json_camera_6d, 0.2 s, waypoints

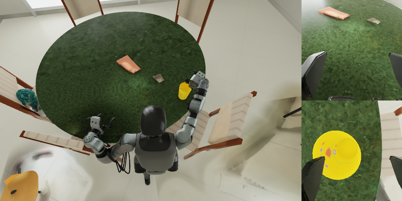R 288 -97 1014, 17 11 98, 75 63 -20, 81. L -261 99 874, 34 -66 67, 94 24 -23, 82. Camera 1029, -2 -48 -88
{"right": {"position": [0.288, -0.097, 1.014], "rotation": [0.636, -0.771, -0.022, 0.754, 0.628, -0.196], "gripper": 0.081}, "left": {"position": [-0.261, 0.099, 0.874], "rotation": [0.007, -0.709, -0.705, 0.942, 0.241, -0.233], "gripper": 0.082}}

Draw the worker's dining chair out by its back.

{"right": {"position": [0.288, -0.097, 1.015], "rotation": [0.637, -0.771, -0.021, 0.753, 0.628, -0.196], "gripper": 0.082}, "left": {"position": [-0.263, 0.099, 0.878], "rotation": [0.018, -0.716, -0.697, 0.945, 0.240, -0.221], "gripper": 0.082}}
